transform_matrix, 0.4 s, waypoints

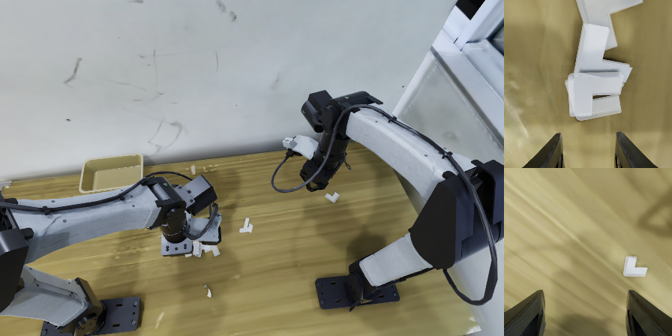R 251 -233 139, -2 -1 -100, 73 -68 -1, 56. L 146 116 39, -1 1 -100, -100 -3 1, 35. Camera -79 3 729, 54 -11 -84, -10 -99 6
right matrix: 0.680 0.733 -0.022 0.251 0.733 -0.680 -0.008 -0.233 -0.021 -0.010 -1.000 0.139; gripper: 0.056
left matrix: 0.034 -0.999 -0.009 0.146 -0.999 -0.034 0.013 0.116 -0.013 0.009 -1.000 0.039; gripper: 0.035

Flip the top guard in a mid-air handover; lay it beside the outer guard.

left matrix: 0.017 -1.000 -0.009 0.151 -1.000 -0.017 0.013 0.104 -0.013 0.008 -1.000 0.016
